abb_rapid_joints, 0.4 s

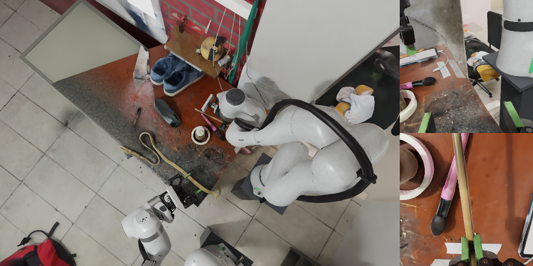R joints 10 -23 -33 -169 -22 147 -10, 308 -325 101, 0 1 -100, 15 -99 -1, 8. L joints 81 41 -76 -158 -40 129 144, 265 -13 147, -33 -91 -24, -94 34 1, 77. Camera 215 40 1373, 13 -19 -97, -82 -58 1
T_ROB_R: MoveAbsJ [9.6,-22.6,-32.9,-168.7,-22.3,147.4,-9.5], vmax, fine, tool0;
T_ROB_R: g_MoveTo 7.7;
T_ROB_L: MoveAbsJ [81.0,41.4,-76.1,-157.9,-39.8,129.2,144.3], vmax, fine, tool0;
T_ROB_L: g_MoveTo 76.8;

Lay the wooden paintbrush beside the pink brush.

T_ROB_R: MoveAbsJ [9.5,-13.4,-38.7,-168.7,-21.9,157.0,-15.1], vmax, fine, tool0;
T_ROB_R: g_MoveTo 0.0;
T_ROB_L: g_MoveTo 76.5;
